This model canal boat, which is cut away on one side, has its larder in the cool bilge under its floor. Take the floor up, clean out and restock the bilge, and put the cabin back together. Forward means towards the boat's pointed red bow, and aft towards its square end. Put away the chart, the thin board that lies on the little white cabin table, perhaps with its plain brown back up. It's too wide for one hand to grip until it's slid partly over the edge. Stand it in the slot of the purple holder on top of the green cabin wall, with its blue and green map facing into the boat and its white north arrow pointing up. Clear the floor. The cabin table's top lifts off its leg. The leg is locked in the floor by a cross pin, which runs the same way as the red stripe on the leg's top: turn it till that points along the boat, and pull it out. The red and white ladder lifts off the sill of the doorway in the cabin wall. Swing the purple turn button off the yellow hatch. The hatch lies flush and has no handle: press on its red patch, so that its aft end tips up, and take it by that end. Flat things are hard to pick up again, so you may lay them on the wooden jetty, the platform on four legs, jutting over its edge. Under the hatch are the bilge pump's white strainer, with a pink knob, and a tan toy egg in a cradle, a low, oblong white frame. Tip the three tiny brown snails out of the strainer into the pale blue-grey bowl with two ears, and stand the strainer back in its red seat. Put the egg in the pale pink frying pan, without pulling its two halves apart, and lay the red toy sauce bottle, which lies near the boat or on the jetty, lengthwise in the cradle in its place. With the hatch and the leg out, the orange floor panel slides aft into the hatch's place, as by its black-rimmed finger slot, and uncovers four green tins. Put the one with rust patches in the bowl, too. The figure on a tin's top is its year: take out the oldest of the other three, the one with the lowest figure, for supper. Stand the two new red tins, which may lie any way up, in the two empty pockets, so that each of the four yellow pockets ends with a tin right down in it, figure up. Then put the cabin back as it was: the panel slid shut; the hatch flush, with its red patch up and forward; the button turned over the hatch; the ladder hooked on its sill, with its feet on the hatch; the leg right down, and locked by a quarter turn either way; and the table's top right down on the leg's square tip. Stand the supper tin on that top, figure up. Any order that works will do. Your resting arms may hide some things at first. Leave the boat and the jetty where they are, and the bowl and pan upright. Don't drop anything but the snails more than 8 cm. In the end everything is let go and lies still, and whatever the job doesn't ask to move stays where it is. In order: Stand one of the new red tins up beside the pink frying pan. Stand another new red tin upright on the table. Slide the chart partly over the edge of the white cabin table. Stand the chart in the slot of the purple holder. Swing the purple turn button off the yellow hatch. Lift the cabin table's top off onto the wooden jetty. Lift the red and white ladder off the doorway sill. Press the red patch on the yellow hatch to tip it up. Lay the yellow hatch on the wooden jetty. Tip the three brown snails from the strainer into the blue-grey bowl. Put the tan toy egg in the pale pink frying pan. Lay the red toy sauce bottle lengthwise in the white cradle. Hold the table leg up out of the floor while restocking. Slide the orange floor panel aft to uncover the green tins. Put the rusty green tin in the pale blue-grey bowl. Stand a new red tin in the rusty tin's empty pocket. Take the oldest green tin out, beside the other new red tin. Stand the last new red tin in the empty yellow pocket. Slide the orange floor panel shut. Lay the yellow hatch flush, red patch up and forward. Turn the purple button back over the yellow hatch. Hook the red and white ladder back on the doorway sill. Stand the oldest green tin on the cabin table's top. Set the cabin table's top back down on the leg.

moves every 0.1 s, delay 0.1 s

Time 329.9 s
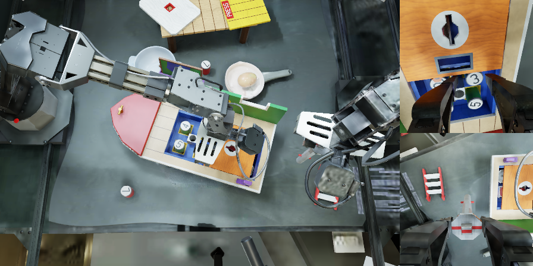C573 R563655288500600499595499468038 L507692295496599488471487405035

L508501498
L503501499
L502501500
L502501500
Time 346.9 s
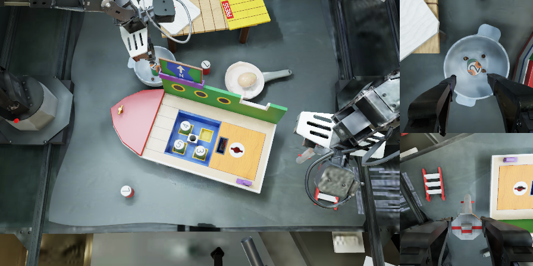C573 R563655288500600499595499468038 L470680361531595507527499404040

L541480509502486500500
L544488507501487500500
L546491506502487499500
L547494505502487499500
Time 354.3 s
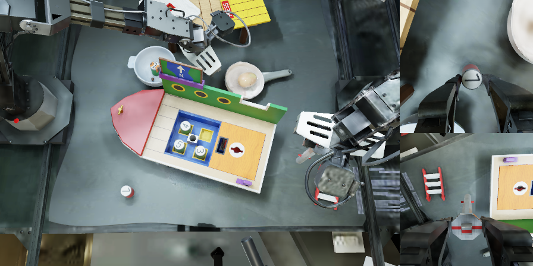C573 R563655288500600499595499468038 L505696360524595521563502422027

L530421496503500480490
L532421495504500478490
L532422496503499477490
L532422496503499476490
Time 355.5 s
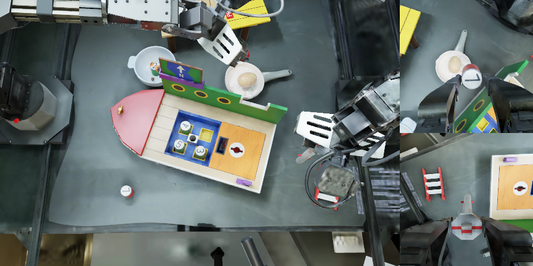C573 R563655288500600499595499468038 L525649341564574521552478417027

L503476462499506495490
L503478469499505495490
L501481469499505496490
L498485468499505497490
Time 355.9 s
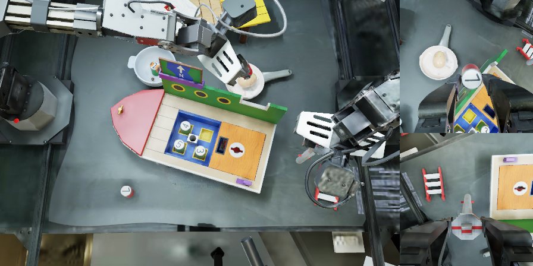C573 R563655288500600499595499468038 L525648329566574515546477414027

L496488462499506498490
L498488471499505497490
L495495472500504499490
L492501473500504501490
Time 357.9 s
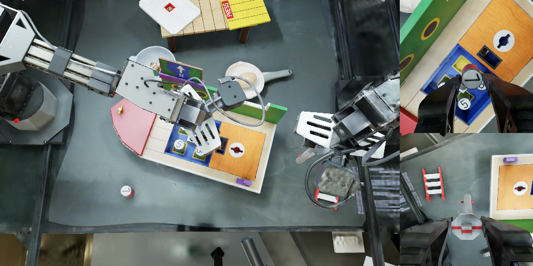C573 R563655288500600499595499468038 L507678305532593515546499411027

L497523508
L499519507
L500516506
L500514506
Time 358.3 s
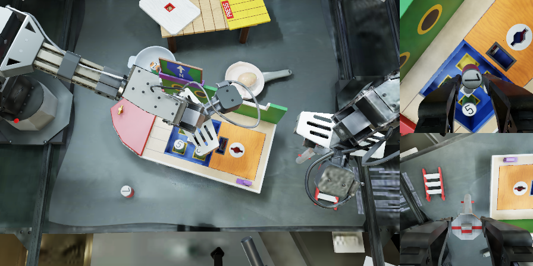C573 R563655288500600499595499468038 L506685307530594516547500412027

L500513506
L500510506
L501509506
L500508505
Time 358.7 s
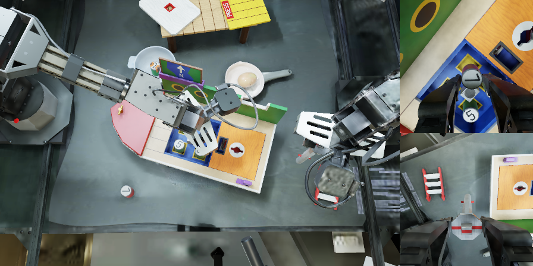C573 R563655288500600499595499468038 L506689307530594516547500412027

L500509505
L500509505
L500508505
L500504505
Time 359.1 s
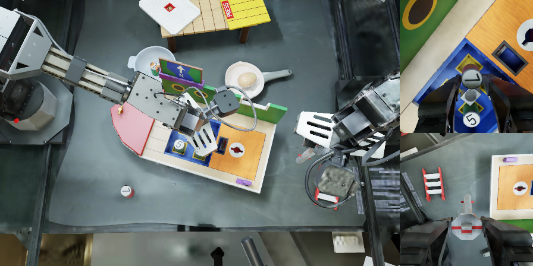C573 R563655288500600499595499468038 L505692307530594516547500412027

L500502505
L501501505
L501501505
L501501505
L500500504
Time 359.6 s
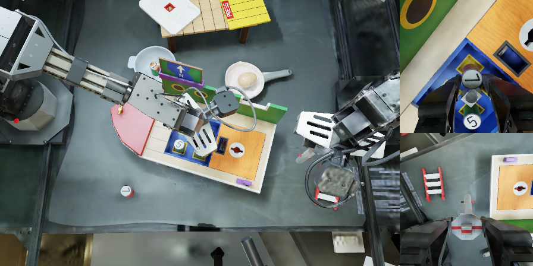C573 R563655288500600499595499468038 L505693307530594516547500412027

L500499502
hold
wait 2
L501502499499500503490
L502503499499500505490
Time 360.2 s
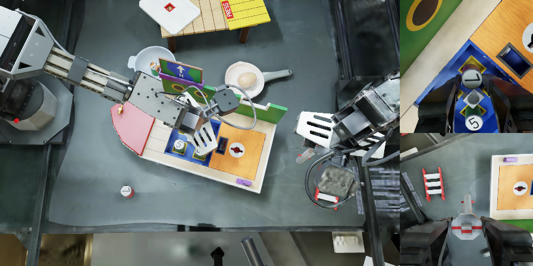C573 R563655288500600499595499468038 L505694308529594517548501412027

L504503499499500504490
L506501499
L506502499
L506502499
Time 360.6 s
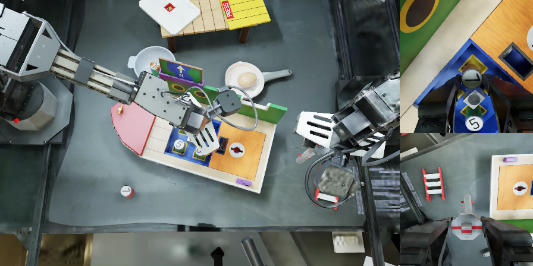C573 R563655288500600499595499468038 L505695308525595516548502412027

L505504499500500497490
L503507499500500494490
L501507500500500495490
L500502500
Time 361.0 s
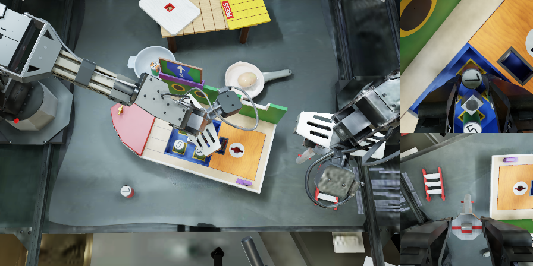C573 R563655288500600499595499468038 L506697308528594516548500412027

L500498500
L500498500
L500498500
L500497500
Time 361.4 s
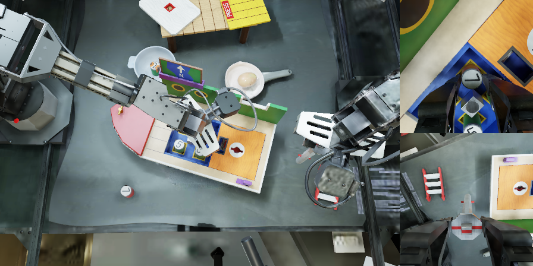C573 R563655288500600499595499468038 L507697308530594516548500412027

L500497500
L500497500
L500497500500500499514
L500497500500500499506
L500497500
L501497499
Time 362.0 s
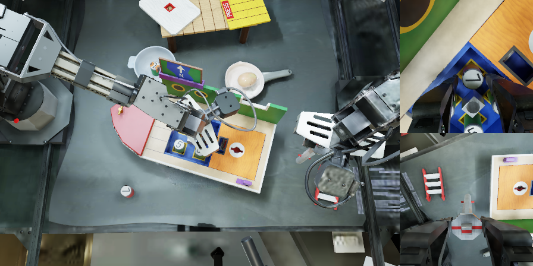C573 R563655288500600499595499468038 L506697308530594517548500412034

L501497499
L501497499
L501497499
L500488499
L500480499
L501470498500504501500
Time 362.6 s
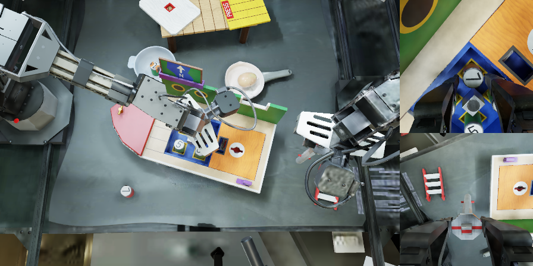C573 R563655288500600499595499468038 L506696309530594517548500413033

L502464496499509501500
L503469495499514501508
L503477494499518501508
L503486495499520502506
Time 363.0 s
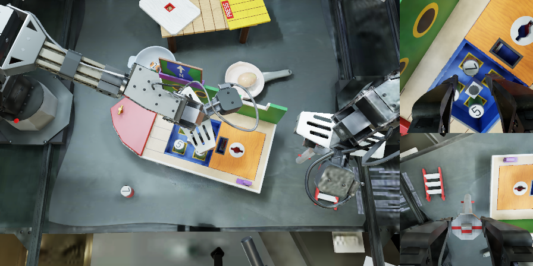C573 R563655288500600499595499468038 L505687307529595513536502407037

L503489494498520501500
L503491493498520501500
L502492493498520501500
L502493493498520501500
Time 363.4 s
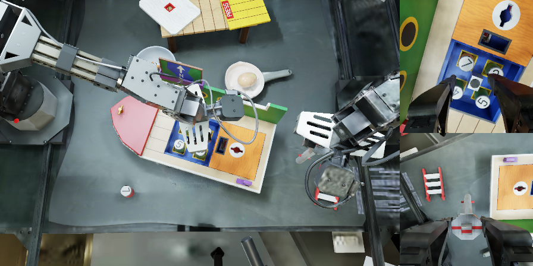C573 R563655288500600499595499468038 L504685306528596505510503401040

L503494493498520500500
L503494493498520500500
L503494492498521499500
L502494492498521499500
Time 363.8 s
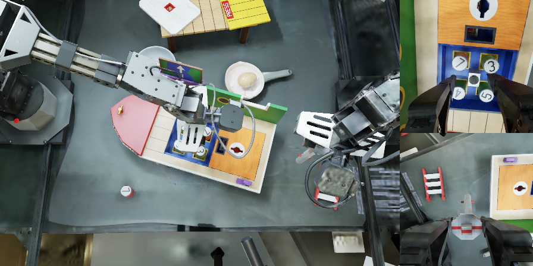C573 R563655288500600499595499468038 L503684304526597498483502402040

L502495492498521499500
L501497492497520499500
L501497492497520498500
L501498492497520498500
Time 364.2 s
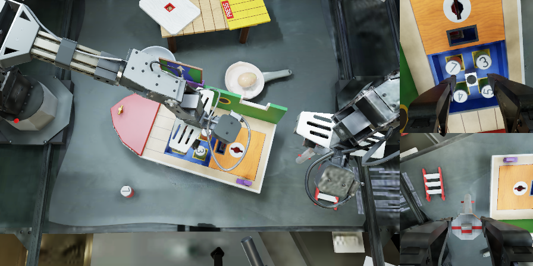C573 R563655288500600499595499468038 L503684301524596490456501410040

L500500493497520498500
L499503493497520498500
L498505493497520499500
L498508494497520499500
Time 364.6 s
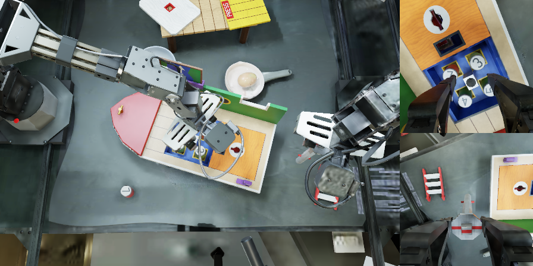C573 R563655288500600499595499468038 L502683299523596482434502425040

L498510493497519500500
L498512495497512501500
L498515497497509502500
L498515497498508502500
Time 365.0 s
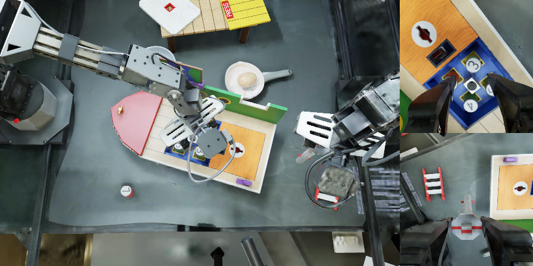C573 R563655288500600499595499468038 L502684297521595475419503441040

L498517497498509502500
L498517497498509502500
L498516497498507502500
L498513498498503502500
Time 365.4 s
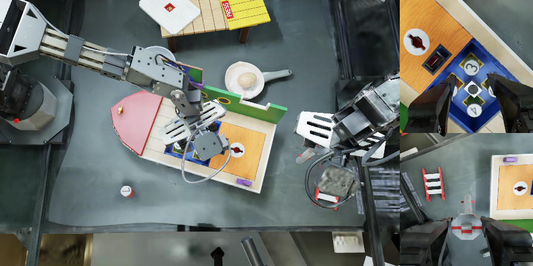C573 R563655288500600499595499468038 L502687296519594472413503451040

L498511499498501503500
L499510500499500503500
L499509500
L500508499
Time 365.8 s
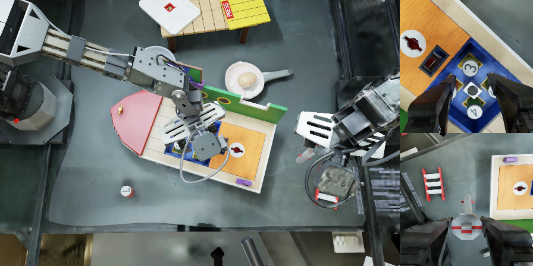C573 R563655288500600499595499468038 L501688296517594471412502453041

L501504499
L501502499
hold
L502499500
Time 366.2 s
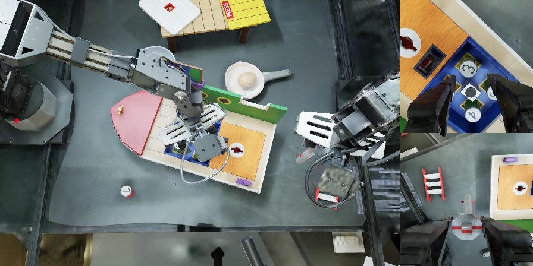C573 R563655288500600499595499468038 L501690296515594471412500452041

L502499499
L502498499
L501499499
hold
hold
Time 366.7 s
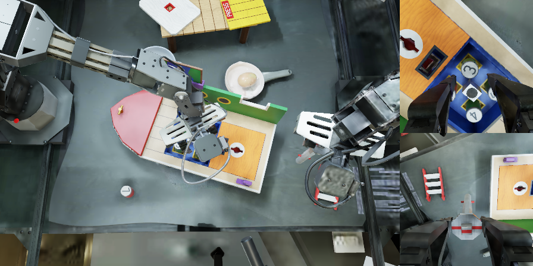C573 R563655288500600499595499468038 L501690296516594470412500453041

hold
L501506500
L501512500
L500513500
L498513500
L497513499
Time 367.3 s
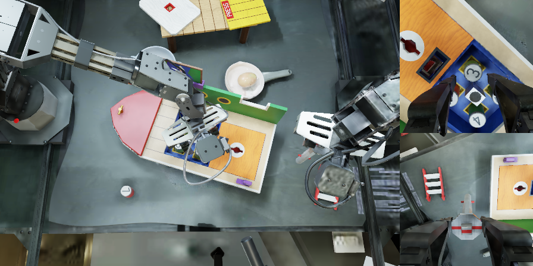C573 R563655288500600499595499468038 L503692296517594470412501453041

L496514499
L495513499
L496512498
L497511497
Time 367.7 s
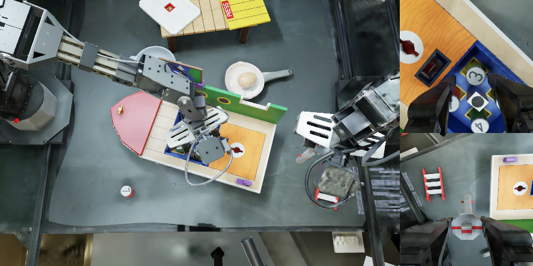C573 R563655288500600499595499468038 L504695296517594470412501452041

L496511497
L497508498
L497508498
L497508498
L497507498
L497507498
L497507498
L497507498
L497507498
L498501498
L498496499500500500500
L499490499
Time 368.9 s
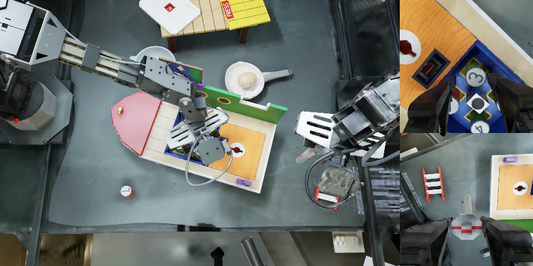C573 R563655288500600499595499468038 L503696296517594470412501452040

L500485500
L496481500500500499494
L492477501500500499494
L493481500
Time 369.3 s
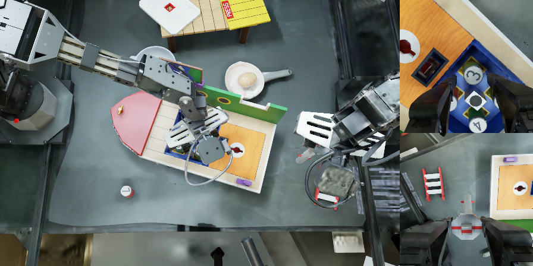C573 R563655288500600499595499468038 L503694296515594470412500453037

L494489500
L495495500
L495495500
L495495500
L495495500
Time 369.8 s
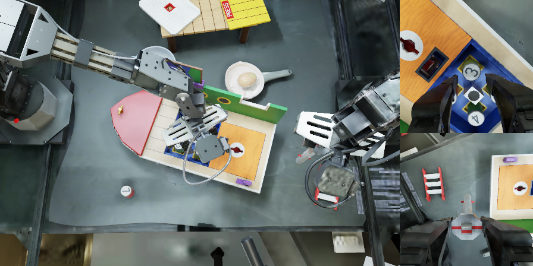C573 R563655288500600499595499468038 L502691296516594470412500453035

L497497500
L498499500
hold
hold
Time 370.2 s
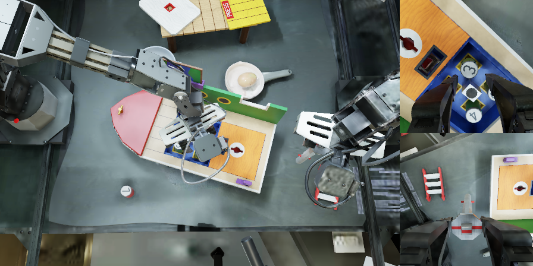C573 R563655288500600499595499468038 L501690296516594470412500452035

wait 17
L500507499
L501512499
L501513498
L501516497
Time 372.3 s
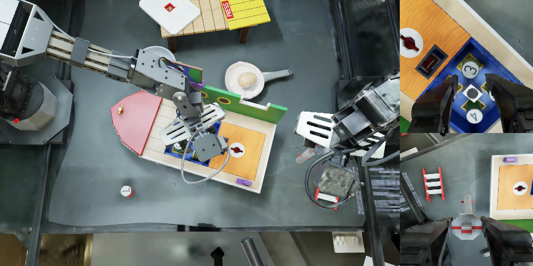C573 R563655288500600499595499468038 L502690296518594471412501452035

L499518497
L499518496
L498517496
L500516496
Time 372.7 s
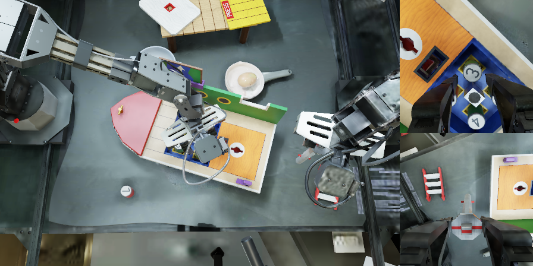C573 R563655288500600499595499468038 L502693296518594471413502451035

L501515496
L502514497
L501511497
L501507497
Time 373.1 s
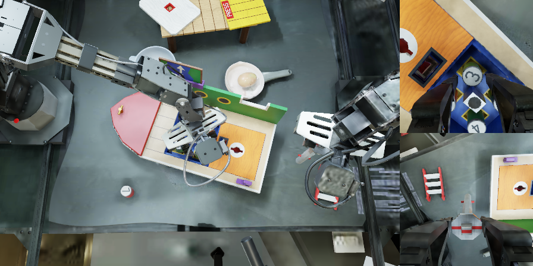C573 R563655288500600499595499468038 L502696296517594471413501452035

L501506497
L501506497
L501506497
L502503498
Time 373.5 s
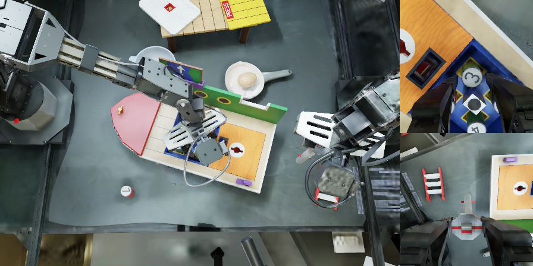C573 R563655288500600499595499468038 L502697295516594471412500452035

L502501499
L502500499
hold
hold
